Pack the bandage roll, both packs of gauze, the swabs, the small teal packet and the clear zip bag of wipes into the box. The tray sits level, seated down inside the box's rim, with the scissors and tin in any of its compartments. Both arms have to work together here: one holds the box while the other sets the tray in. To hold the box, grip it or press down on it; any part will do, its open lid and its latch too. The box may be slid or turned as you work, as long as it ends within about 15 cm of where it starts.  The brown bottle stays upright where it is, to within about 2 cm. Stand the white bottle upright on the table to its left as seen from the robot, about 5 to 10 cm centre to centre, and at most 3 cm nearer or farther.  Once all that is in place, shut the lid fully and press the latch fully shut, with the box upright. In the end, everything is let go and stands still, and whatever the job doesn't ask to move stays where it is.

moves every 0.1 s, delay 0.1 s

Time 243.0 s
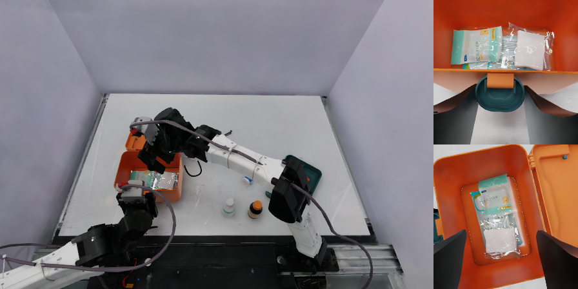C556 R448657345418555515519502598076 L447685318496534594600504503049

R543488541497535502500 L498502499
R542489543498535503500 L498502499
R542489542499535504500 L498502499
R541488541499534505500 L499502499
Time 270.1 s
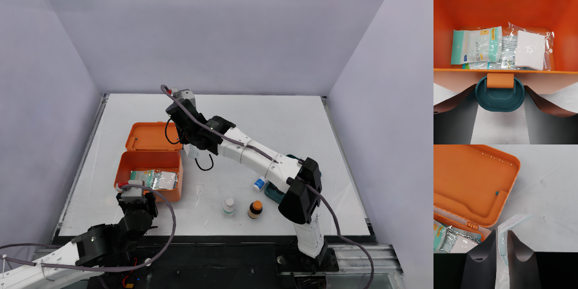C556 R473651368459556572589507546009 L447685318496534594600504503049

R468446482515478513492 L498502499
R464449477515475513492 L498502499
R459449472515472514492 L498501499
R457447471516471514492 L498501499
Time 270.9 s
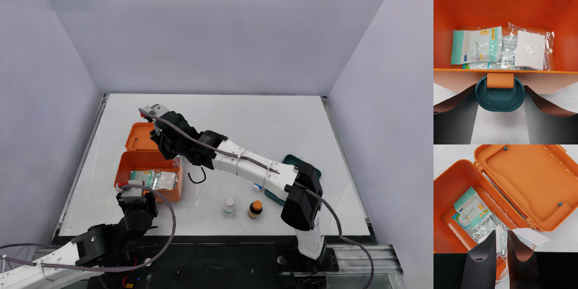C556 R454650351428549549559507580009 L447685318496534594600504503049

R455455467514469515492 L498502499
R458470474512473511492 L498501499
R461483481510477508492 L498501499
R465487487509481507492 L498501499
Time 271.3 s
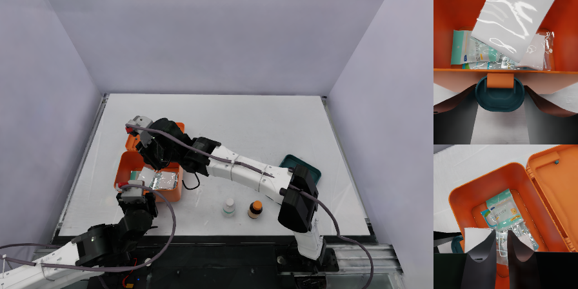C556 R444652339416546528535508593009 L447685318496534594600504503049

R473491493508486505492 L498501499
R478496495506490503492 L498502499
R481505494504492500492 L498501499
R483515493502493497492 L498501499
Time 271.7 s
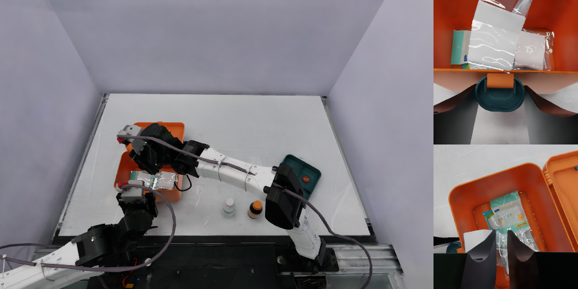C556 R438659338416549522527504596009 L447685318496534594600504503049

R484521491500494495492 L498501499
R486523489500494493492 L498501499
R487521495500495495492 L498502499
R488512508503497499492 L498502499
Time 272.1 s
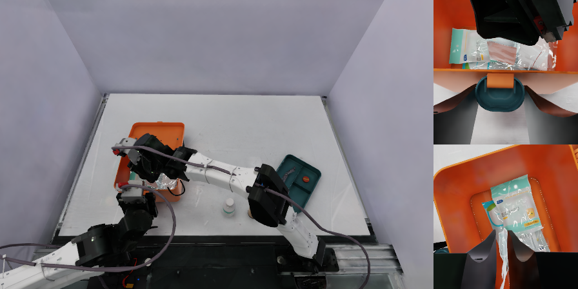C556 R435676336422561516524506597009 L447685318496534594600504503049

R489499517505498503492 L498502499
R489491524506498507492 L498501499
R490486528507498508492 L498502499
R492486529507499508492 L498501499
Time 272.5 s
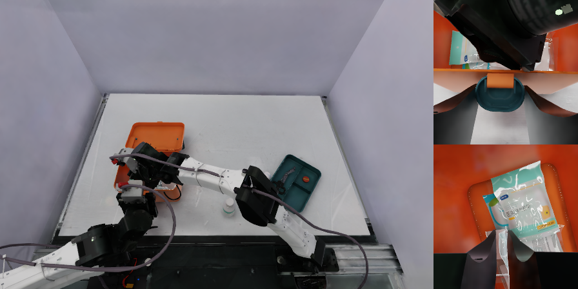C556 R433687335426566512522507597009 L447685318496534594600504503049

R492488531507499508492 L498501499
R492488529507499508492 L498502499
R492489527507499508492 L498502499
R492490525507499507492 L498502499
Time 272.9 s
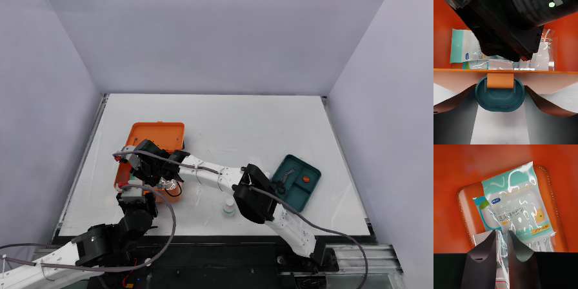C556 R433689339425565512522507597009 L447685318496534594600504503049

R492491522506499507492 L498501499
R492490519505499507492 L498502499
R492490517505499507492 L498502499
R491490515504499507492 L498501499
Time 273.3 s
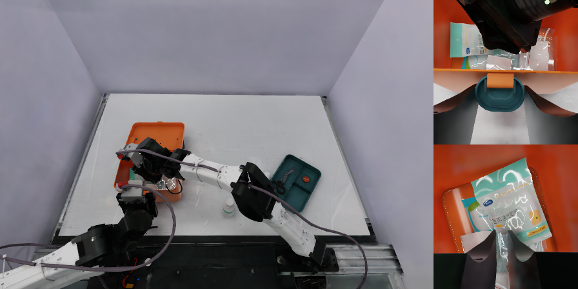C556 R434691343425565514523505597009 L447685318496534594600504503049

R491489513504498506492 L498501499
R491488512504498506492 L498502499
R492487512504499506492 L498501499
R493486511504499506522 L498502499
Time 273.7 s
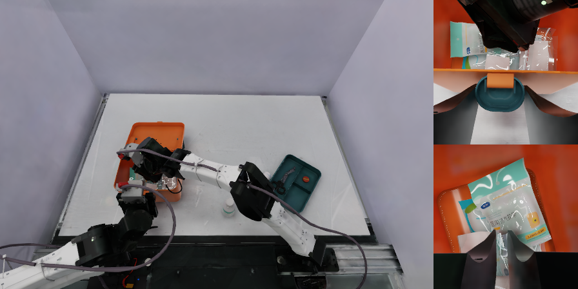C556 R433692344425564514522505597009 L447685318496534594600504503049

R493486511504499506522 L498501499
R493486511504499506520 L498502499
R493480511505499507500 L498502499
R493477511505500507500 L498501499
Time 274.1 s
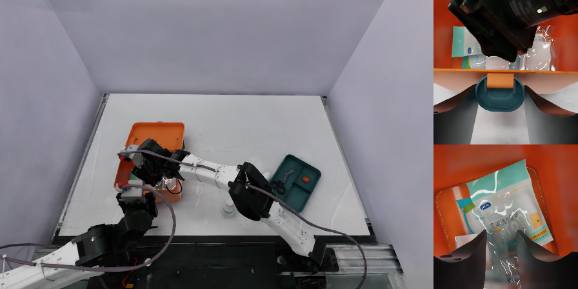C556 R433694344425565513522505597029 L447685318496534594600504503049

R494479509504500506500 L498501499
R496481506503500504500 L498501499
R496483503503500503500 L498502499
R497484501502499503500 L498501499
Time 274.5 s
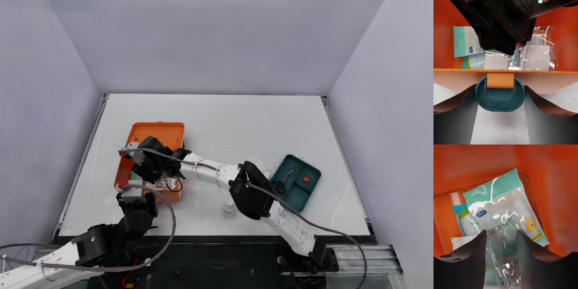C556 R432693346423562515522504598030 L447685318496534594600504503049

R497486501502500503500 L498501499
R498487500 L498502499
R499488500 L498501499
R499489499 L498501499
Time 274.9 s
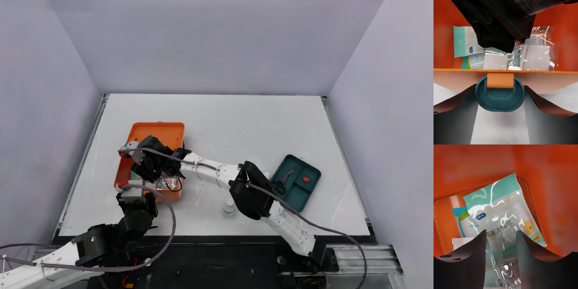C556 R432691346422561515521503598030 L447685318496534594600504503049

R500492499 L498501499
R500496499 L498501499
L498502499
R501505499 L498502499
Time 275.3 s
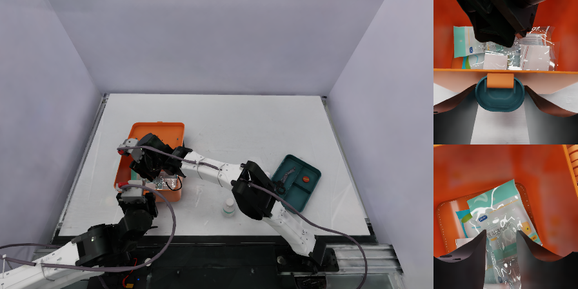C556 R431687346421559516521502598030 L447685318496534594600504503049

R501507498 L498502499
R501506499 L498501499
R501506498 L498501499
R501506499 L498502499
R501506499 L498501499
R501506499 L498501499
R501506499 L498501499
R502506499 L498501499
R502506500 L498502499
R502506500 L498501499
R502505499 L498502499
R501506499 L498501499
R501506499 L498501499
R502505499 L498502499
R501505499 L498502499
R503484499 L498502499
R504462500500500501500 L498501499
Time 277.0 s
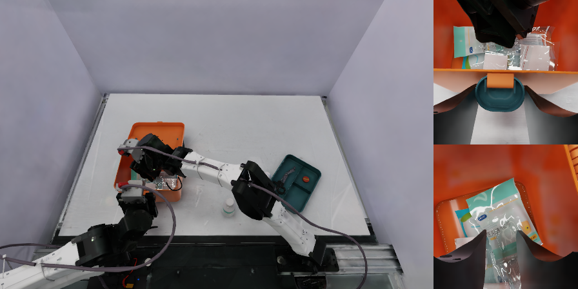C556 R432688346421559516522502598030 L447685318496534594600504503049

R511438500502501506530 L498501499
R514414501504502513530 L498502499
R512421502504502513521 L498502499
R511416505505508515500 L498502499
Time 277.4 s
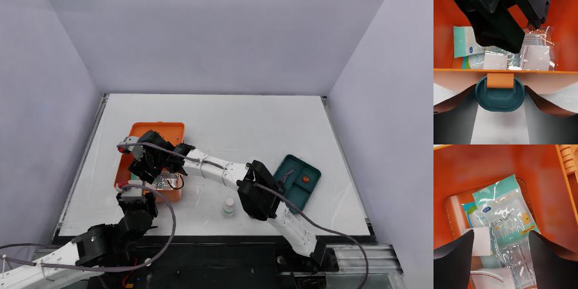C556 R436676345420558517522502598059 L447685318496534594600504503049

R507420507504514515500 L498501499
R519445507501521510500 L498501499
R530459508500526508500 L498501499
R541476509499528506500 L498502499
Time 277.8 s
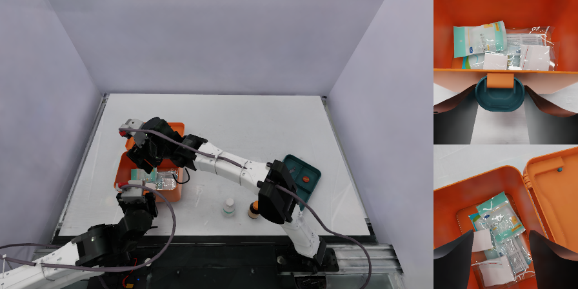C556 R440660347418550528533502594059 L447685318496534594600504503049

R544484509499529505500 L498501499
R543488510500528505500 L498502499
R542490511500528505500 L498502499
R542491512500528505500 L498502499
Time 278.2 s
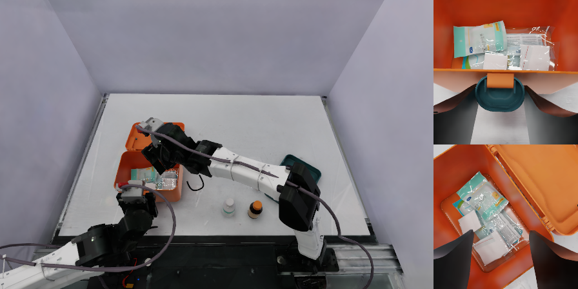C556 R454661348428553546556503583059 L447685318496534594600504503049

R543492512500528505500 L498501499
R544493512501528505500 L498501499
R545494512501528505500 L498501499
R546495513501528505500 L498501499
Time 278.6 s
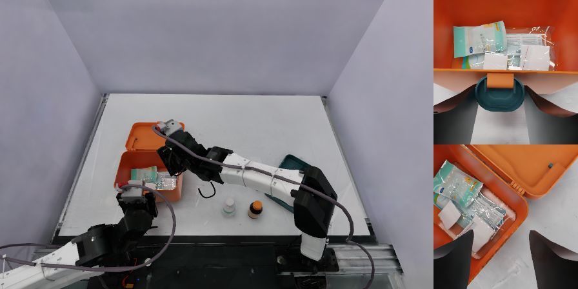C556 R467664349442555560573504568059 L447685318496534594600504503049

R548496515501529504500 L498502499
R550498515500529504500 L498501499
R553500515500530503500 L498502499
R555503512499530501500 L498501499
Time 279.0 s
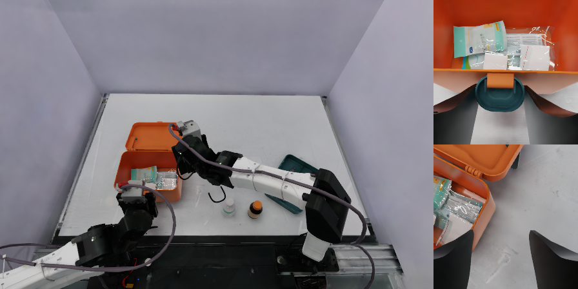C556 R481666353459555573589506546059 L447685318496534594600504503049

R556505511498530500500 L498501499
R557507510498529499500 L498502499
R559509509498529499500 L498501499
R559511507498529498500 L498501499
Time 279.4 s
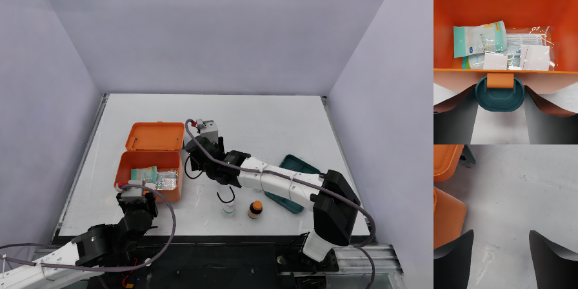C556 R493669356475557578596506526059 L447685318496534594600504503049

R558511506499530498500 L498502499
R557512506499530498500 L498502499
R558514505499530498500 L498501499
R559515505499529498500 L498501499
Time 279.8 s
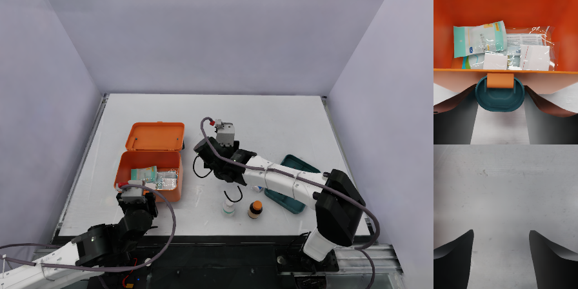C556 R507674358495560580600506501059 L447685318496534594600504503049

R559516504500529498500 L498501499
R557517503500529497500 L498502499
R556517503500529497500 L498502499
R553517503500527497500 L498501499
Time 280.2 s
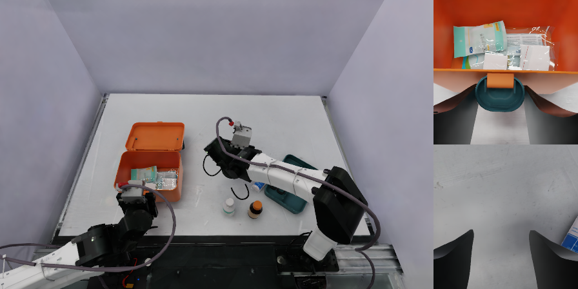C556 R522680360515562577597506476059 L447685318496534594600504503049

R549519502500525496500 L498501499
R544520500499521494500 L498502499
R537519499498518494500 L498502499
R533516498498515493500 L498501499
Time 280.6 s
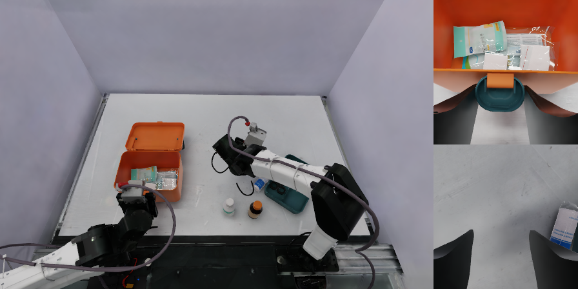C556 R533684362530563572590508456059 L447685318496534594600504503049

R530513498498513494500 L498501499
R528511498499512493500 L498501499
R526510497499510493500 L498502499
R525510497498509493500 L498501499
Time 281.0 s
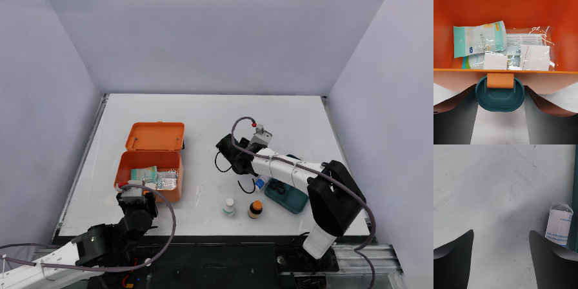C556 R538687362536563568585508448059 L447685318496534594600504503049

R525510497498509492500 L498501499
R525509497498509492500 L498501499
R523508497498508492500 L498501499
R520506497498506493500 L498501499
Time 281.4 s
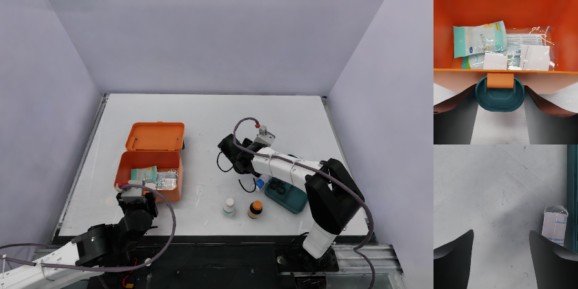C556 R541688363540564566582508443059 L447685318496534594600504503049

R518504497498505493500 L498502499
R516504497498504493500 L498502499
R515504497498503492500 L498501499
R515503497498503492500 L498502499
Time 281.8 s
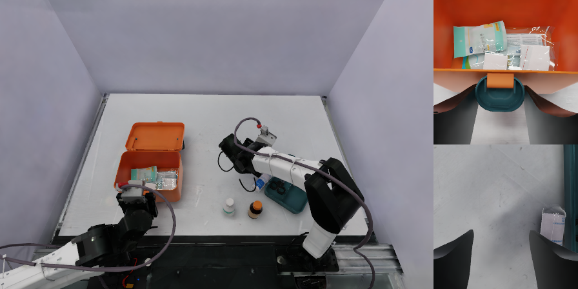C556 R542689363541564565581507441059 L447685318496534594600504503049

R513503497498503493500 L498501499
R510501498499502495500 L498501499
R505499500 L498501499
R501498501 L498501499
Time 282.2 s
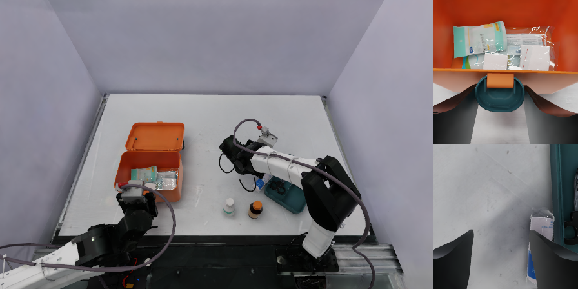C556 R545690362547562563579501439059 L447685318496534594600504503049

R499498501 L498501499
R498499501 L498502499
R498499501 L498501499
R498499501 L498501499
R498499501 L498502499
R498499501 L498501499
R498499501 L498501499
R498499501 L498501499
R498499501 L498501499
R498499501 L498502499
R498499501 L498501499
R498499501 L498502499
R498499501 L498501499
R498499501 L498501499
R498499501 L498501499
R498499501 L498502499
R499500490496501506484 L498501499
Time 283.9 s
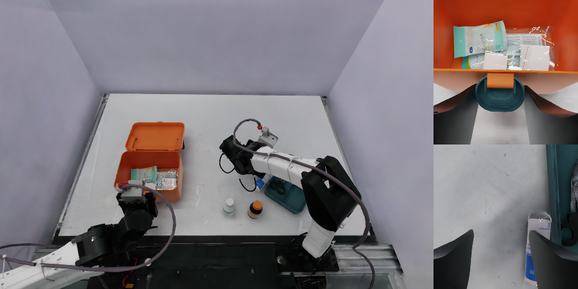C556 R546690362548562563579500439059 L447685318496534594600504503049

R501501480492502510484 L498501499
R501501479491502510489 L498501499
R504500474489503510500 L498501499
R506504471488503509500 L498501499
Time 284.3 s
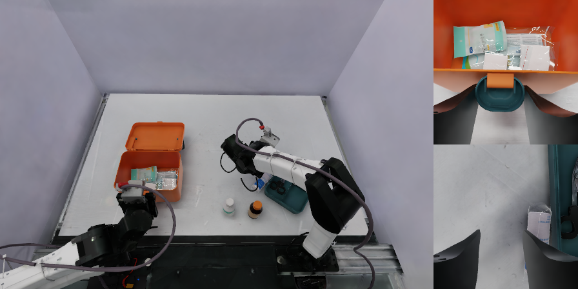C556 R545689360544566560579504438044 L447685318496534594600504503049

R506507469487503509500 L498501499
R506507470487503508500 L498501499
R507507473489503506500 L498501499
R507507475490502505500 L498502499
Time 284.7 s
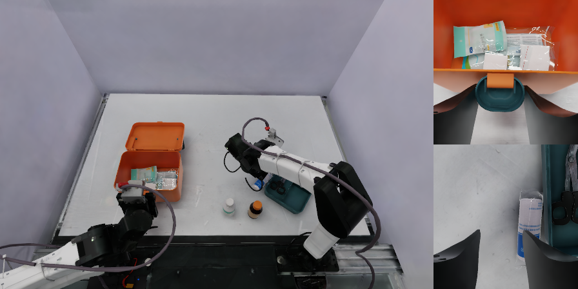C556 R546689356540574554577505436044 L447685318496534594600504503049

R507507476490502505500 L498501499
R507506476491502505500 L498501499
R506506477491502505500 L498501499
R506506477491502505500 L498501499
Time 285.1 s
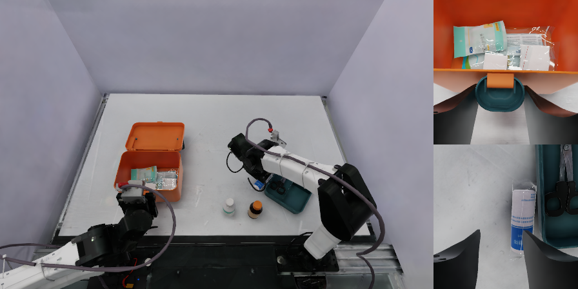C556 R547690353537578550576505435044 L447685318496534594600504503049

R506506480492502503500 L498502499
R506506483493502502500 L498501499
R506506485494501501500 L498502499
R506505486495501501500 L498502499
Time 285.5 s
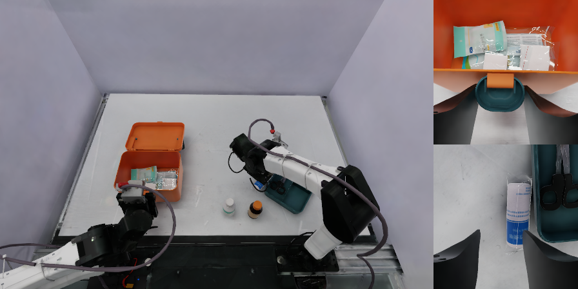C556 R547690351536581547575505434044 L447685318496534594600504503049

R506505487495501501500 L498501499
R506505487495501501500 L498502499
R505504489496501500500 L498501499
R503502493 L498501499
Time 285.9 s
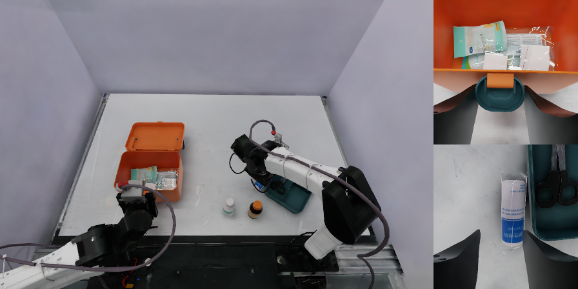C556 R548691349535582545575504434044 L447685318496534594600504503049

R501501496 L498501499
L498501499
L498501499
L498502499
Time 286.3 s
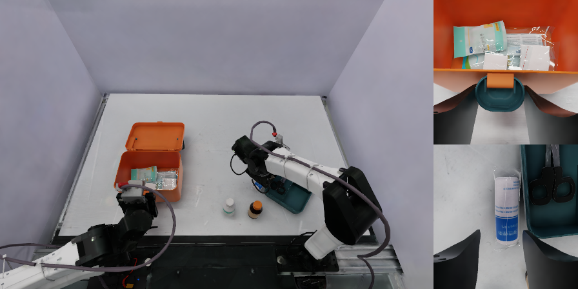C556 R549692347536583543574502433044 L447685318496534594600504503049

L498501499
R498506500 L498501499
R497512499 L498501499
R496515500 L498501499
R494516503 L498501499
R493515506 L498502499
R493515506 L498502499
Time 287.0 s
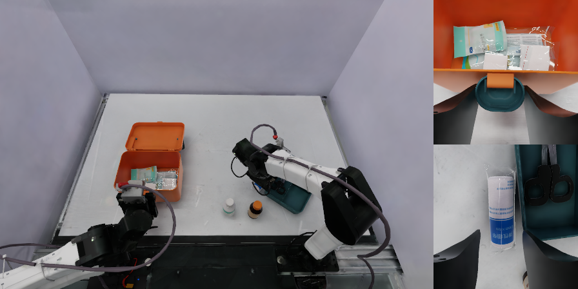C556 R550694346536583542574502433044 L447685318496534594600504503049

R494512505 L498502499
R495509504 L498501499
R493509505 L498501499
R492511506 L498501499
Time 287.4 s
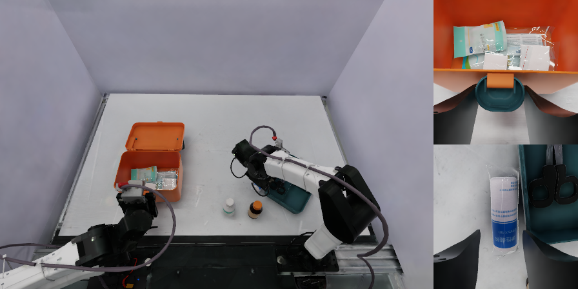C556 R549696347536583543574503432044 L447685318496534594600504503049

R491513507 L498501499
R490514508 L498501499
R490510507 L498501499
R490510508 L498502499
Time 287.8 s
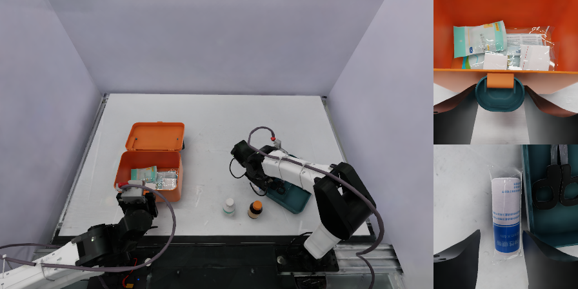C556 R549699347537583542573502432044 L447685318496534594600504503049

R490510508 L498501499
R490510508 L498501499
R491510507 L498502499
R491509506 L498501499
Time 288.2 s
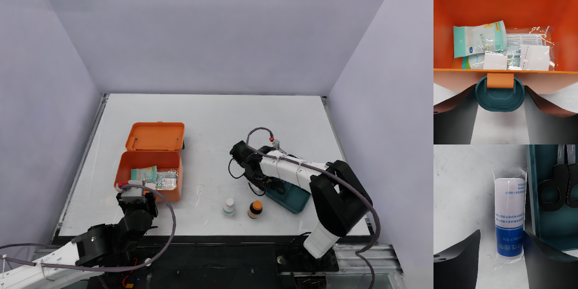C556 R548700348537583542573502432044 L447685318496534594600504503049

R492507505 L498501499
R493507505 L498501499
R493506504 L498502499
R494506504 L498501499
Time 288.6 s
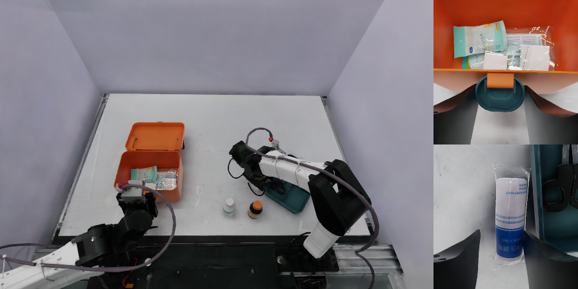C556 R547701349536583542573503432044 L447685318496534594600504503049

R494506503500498500460 L498501499
R495505503500499500460 L498501499
R496502503501499500469 L498501499
R497500503501499500479 L498501499
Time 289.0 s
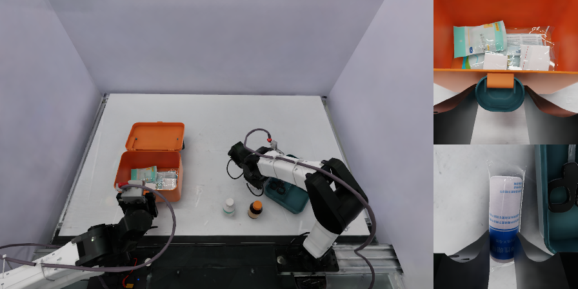C556 R547702349536583542574502433021 L447685318496534594600504503049

R497499503501499500479 L498502499
R499499502501500500479 L498502499
R500499502 L498501499
R500498502 L498501499
